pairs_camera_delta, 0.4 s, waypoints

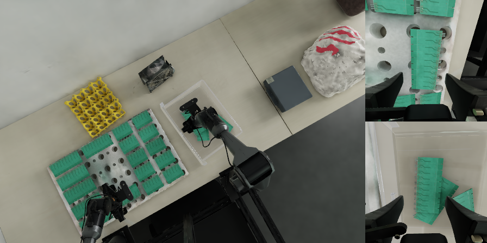R 56 1 1045, -15 8 98, 83 -53 17, 76. L -273 338 988, 3 22 97, 52 83 -21, 78. Camera 1111, 0 -15 -99

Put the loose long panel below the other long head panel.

R: position x=-4 y=-11 z=+40 rotation rx=+0.8 ry=+6.4 rz=+0.7 grip=+1 | L: position x=+1 y=+5 z=+30 rotation rx=+0.4 ry=+0.2 rz=+0.3 grip=-1
